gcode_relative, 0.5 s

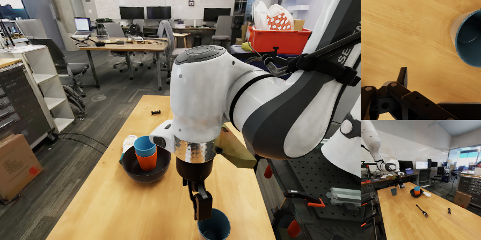R 463 195 111, -1 0 -100, -39 92 0, 88. Camera 458 451 507, 11 -84 -54, -99 -13 0

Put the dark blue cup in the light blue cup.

G91 G1 X-26.1 Y24.4 Z-24.8 A0.1 B0.1 C3.6 S88.4
